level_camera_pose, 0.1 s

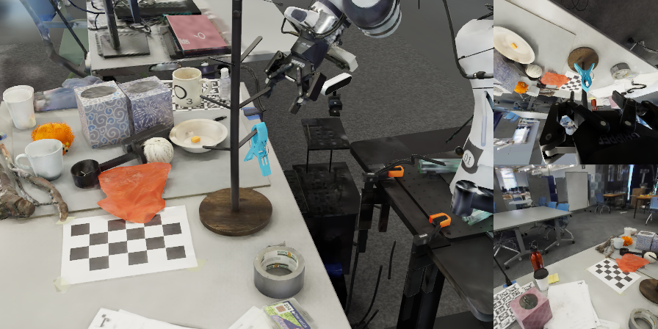R 68 646 1217, -50 79 -36, 61 3 -79, 87. Camera 898, 0 55 83, 100 0 0
R517662554450579464561503421087

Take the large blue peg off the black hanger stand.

R512669552451581467558503419087
